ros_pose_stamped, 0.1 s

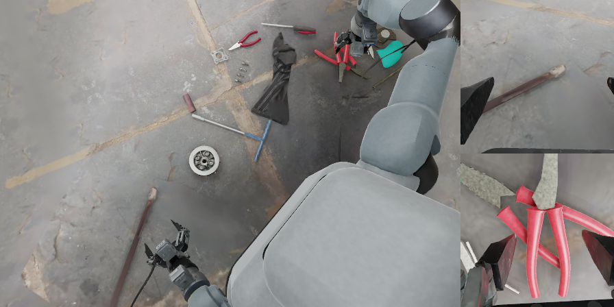R 226 -693 67, -4 6 -100, 76 64 1, 65. L 292 222 218, 80 -9 -59, -12 -99 -1, 101. Camera 156 46 1332, 11 -13 -98, -76 -65 0
right_pose: {position: {x: 0.2258, y: -0.6932, z: 0.0672}, orientation: {x: -0.421, y: -0.906, z: -0.017, w: 0.030}}
right_gripper: {position: 0.0653}
left_pose: {position: {x: 0.2919, y: 0.2217, z: 0.2181}, orientation: {x: 0.891, y: -0.055, z: 0.451, w: 0.021}}
left_gripper: {position: 0.1014}

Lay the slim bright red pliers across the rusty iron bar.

right_pose: {position: {x: 0.2236, y: -0.6950, z: 0.0591}, orientation: {x: -0.421, y: -0.906, z: -0.015, w: 0.031}}
right_gripper: {position: 0.0650}
